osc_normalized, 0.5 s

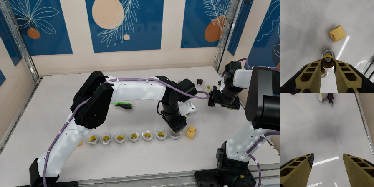R 291 -396 85, 39 -13 -91, -30 -95 1, 67. L 205 -172 65, 12 -27 -96, -92 -40 0, 26. Camera -297 19 676, 77 -7 -64, -9 -100 0

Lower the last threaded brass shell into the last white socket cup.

[0.006, -0.007, 0.004, -0.008, -0.004, -0.002, -0.46, -0.002, 0.011, -0.074, 0.034, 0.014, 0.000, 0.53]
